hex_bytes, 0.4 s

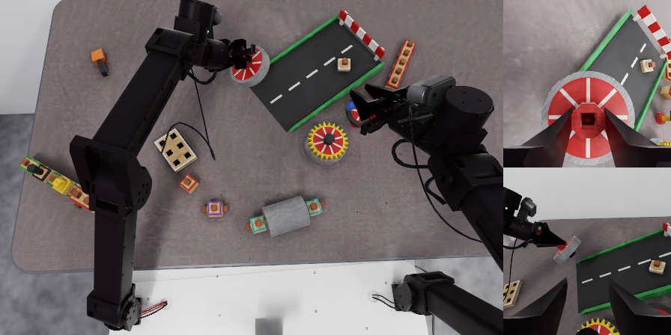R 211 542 318, -57 35 74, 82 31 49, 41. L -20 651 469, 58 71 40, 82 -52 -25, 32. Camera 765, 0 95 30, 100 0 0

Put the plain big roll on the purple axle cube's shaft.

86381A98EBF6A126BD9057A2A8382D4578074B8FFF
